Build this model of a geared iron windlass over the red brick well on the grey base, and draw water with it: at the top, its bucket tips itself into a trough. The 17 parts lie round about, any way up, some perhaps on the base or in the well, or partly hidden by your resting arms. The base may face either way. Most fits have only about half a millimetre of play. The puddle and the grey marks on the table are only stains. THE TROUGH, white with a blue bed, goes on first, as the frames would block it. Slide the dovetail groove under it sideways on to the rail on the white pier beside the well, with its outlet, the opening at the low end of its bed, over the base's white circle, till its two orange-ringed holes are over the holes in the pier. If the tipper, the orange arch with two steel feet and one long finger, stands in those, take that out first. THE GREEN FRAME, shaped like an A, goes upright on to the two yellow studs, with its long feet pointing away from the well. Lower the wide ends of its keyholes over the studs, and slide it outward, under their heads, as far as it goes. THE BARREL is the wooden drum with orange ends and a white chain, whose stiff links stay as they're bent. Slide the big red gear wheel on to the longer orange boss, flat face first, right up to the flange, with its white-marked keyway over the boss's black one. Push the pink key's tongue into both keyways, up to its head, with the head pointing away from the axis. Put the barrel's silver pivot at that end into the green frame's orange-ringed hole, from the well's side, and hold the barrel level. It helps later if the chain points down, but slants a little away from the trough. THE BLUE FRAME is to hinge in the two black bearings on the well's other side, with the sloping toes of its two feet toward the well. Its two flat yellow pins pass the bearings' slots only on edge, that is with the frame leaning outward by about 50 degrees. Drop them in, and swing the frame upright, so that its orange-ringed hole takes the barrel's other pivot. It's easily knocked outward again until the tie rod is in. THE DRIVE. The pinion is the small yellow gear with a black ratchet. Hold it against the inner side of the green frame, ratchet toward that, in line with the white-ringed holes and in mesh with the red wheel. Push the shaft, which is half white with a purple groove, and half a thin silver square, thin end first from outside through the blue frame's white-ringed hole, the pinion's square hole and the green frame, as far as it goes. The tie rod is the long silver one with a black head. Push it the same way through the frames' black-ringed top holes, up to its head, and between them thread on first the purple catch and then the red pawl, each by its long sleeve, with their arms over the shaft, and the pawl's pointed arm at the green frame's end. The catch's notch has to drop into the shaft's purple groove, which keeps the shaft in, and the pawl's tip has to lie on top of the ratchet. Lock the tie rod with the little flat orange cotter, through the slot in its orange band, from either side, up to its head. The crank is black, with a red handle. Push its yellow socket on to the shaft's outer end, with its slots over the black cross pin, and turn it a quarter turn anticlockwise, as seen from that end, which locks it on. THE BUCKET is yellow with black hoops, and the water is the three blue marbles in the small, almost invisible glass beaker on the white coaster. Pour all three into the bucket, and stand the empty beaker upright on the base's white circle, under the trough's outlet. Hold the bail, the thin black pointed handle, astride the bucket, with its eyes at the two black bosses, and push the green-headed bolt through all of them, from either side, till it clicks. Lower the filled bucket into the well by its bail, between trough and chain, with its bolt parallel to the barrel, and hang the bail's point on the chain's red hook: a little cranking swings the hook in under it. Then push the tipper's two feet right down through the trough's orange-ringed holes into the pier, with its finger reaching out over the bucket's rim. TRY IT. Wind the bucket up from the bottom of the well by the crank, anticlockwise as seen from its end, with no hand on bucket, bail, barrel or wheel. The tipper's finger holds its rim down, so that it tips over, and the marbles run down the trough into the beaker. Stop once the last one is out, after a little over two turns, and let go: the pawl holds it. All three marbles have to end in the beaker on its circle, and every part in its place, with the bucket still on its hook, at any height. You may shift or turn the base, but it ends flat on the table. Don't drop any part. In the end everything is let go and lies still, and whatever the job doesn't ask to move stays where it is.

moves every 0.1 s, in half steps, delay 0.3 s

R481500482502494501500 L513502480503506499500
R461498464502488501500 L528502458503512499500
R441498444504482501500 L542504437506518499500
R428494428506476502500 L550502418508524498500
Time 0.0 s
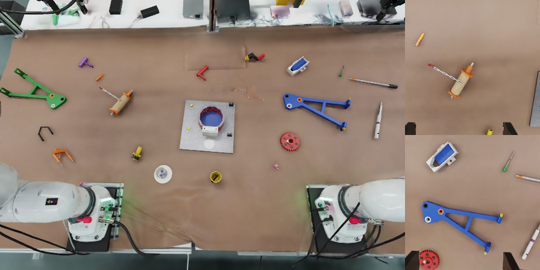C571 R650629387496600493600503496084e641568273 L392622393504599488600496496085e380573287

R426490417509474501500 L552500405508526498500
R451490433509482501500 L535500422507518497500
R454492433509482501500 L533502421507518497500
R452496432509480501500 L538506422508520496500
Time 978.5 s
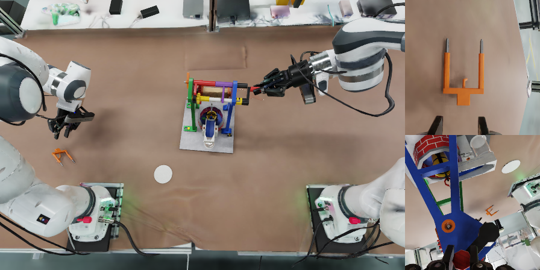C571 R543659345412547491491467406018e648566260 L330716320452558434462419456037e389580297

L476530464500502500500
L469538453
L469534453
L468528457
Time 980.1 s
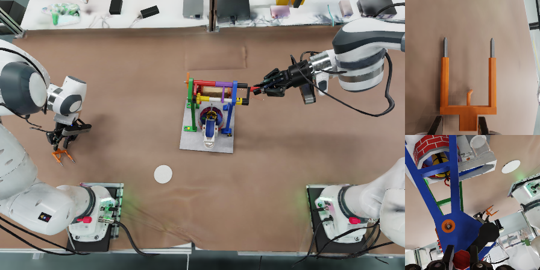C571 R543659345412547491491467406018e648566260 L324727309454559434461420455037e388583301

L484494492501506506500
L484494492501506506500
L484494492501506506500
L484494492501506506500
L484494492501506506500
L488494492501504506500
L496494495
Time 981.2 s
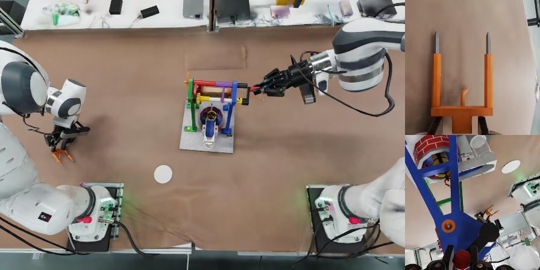C571 R543659345412547491491467406018e648566260 L321727307452558434461419456037e388584302

L502496501
L503496502
L503496502
L504496501
L504496501
L504496501
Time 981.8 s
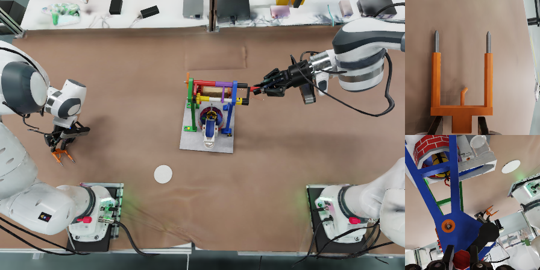C571 R543659345412547491491467406018e648566260 L321727307451558435462419456037e388584302

L504496501
L504496501
L503496502
L502496501
L502496501
L501496498
L501496498
L501496498
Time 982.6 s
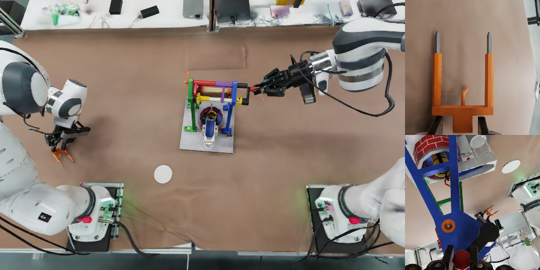C571 R543659345412547491491467406018e648566260 L321727308451558435462419456037e388583302

L501496498
L502496501
L502496501
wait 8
L501498498500500500464
L501498498500500500464
L500500500500500500465
L500500500500500500480
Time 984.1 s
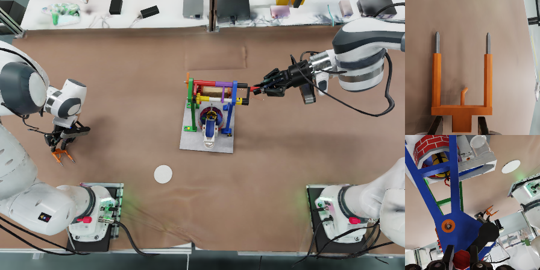C571 R543659345412547491491467406018e648566260 L322727308451558435462419456036e388583301

L500500500500500500481
L500500500500500500481
L500500500500500500481
hold
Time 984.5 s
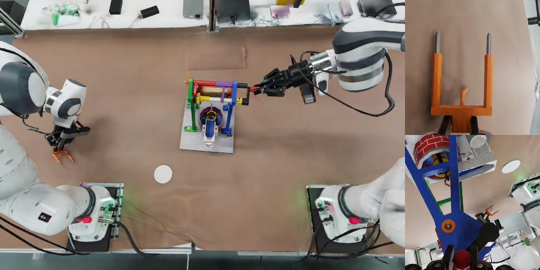C571 R543659345412547491491467406018e648566260 L322726308451558435462419456020e388583301

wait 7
L500478500
L500458500
L506434499
L514420497504502498490
L548408503512508496490
L582402507523516494490
L603414511527518492490
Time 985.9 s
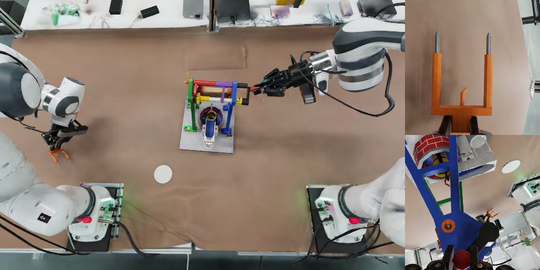C571 R543659345412547491491467406018e648566260 L321721308450557435462418457020e386579296

L610428511530520491490
L603442511528518490490
L575458510522514493490
L570462513521514494490
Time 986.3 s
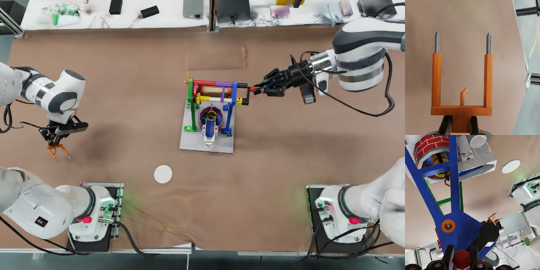C571 R543659345412547491491467406018e648566260 L330708310445563445458422453020e380569278

L572464519521516497490
L580460525524518499490
L568464521519514501490
L570462521522514500490
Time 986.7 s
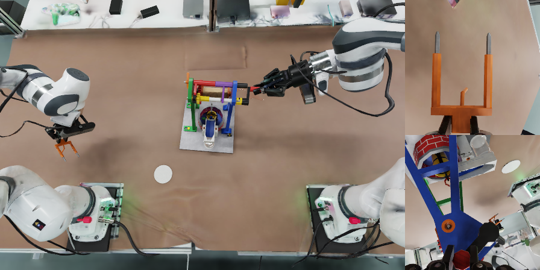C571 R543659345412547491491467406018e648566260 L343703312444572458450431448020e371565261

L572462522522516500490
L581460523524518499490
L567464518520516499490
L570464518522516500490
